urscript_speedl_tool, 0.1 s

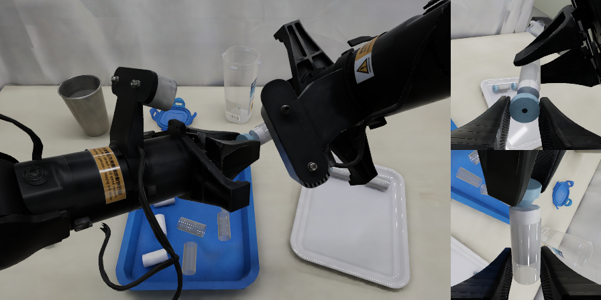R 71 236 265, -35 79 51, -45 -62 64, 22. L 16 240 228, 78 29 55, 62 -34 -71, 24. Camera 506, 0 73 68, 100 -1 0

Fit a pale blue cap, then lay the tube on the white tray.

speedl(in_tool([0.000, 0.000, 0.000, 0.00, 0.00, 0.00]), a=5) # right
rq_move(255) # right
speedl(in_tool([0.000, 0.000, 0.000, 0.00, 0.00, 0.00]), a=5) # left
rq_move(255) # left
